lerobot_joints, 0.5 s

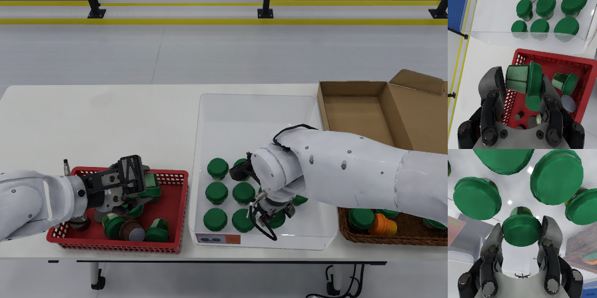R joints 7 -78 -34 -69 23 17 59, 459 -83 61, 0 0 -100, 56 -83 0, 60. L joints 15 -23 2 -100 56 -23 -2, 483 200 167, 48 -64 -60, -86 -23 -45, 55. Camera 153 18 773, 57 2 -82, 1 -100 -2
{"right_j1.pos": 7.5, "right_j2.pos": -78.2, "right_j3.pos": -33.8, "right_j4.pos": -68.8, "right_j5.pos": 23.1, "right_j6.pos": 17.4, "right_j7.pos": 58.9, "right_grip.pos": 50, "left_j1.pos": 15.1, "left_j2.pos": -22.5, "left_j3.pos": 1.8, "left_j4.pos": -99.8, "left_j5.pos": 55.8, "left_j6.pos": -22.7, "left_j7.pos": -2.5, "left_grip.pos": 46}

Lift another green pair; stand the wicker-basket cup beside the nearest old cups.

{"right_j1.pos": 5.1, "right_j2.pos": -79.3, "right_j3.pos": -34.3, "right_j4.pos": -66.2, "right_j5.pos": 22.7, "right_j6.pos": 16.6, "right_j7.pos": 57.7, "right_grip.pos": 41, "left_j1.pos": 12.9, "left_j2.pos": -24.0, "left_j3.pos": 0.7, "left_j4.pos": -99.1, "left_j5.pos": 47.6, "left_j6.pos": -28.2, "left_j7.pos": -7.4, "left_grip.pos": 37}
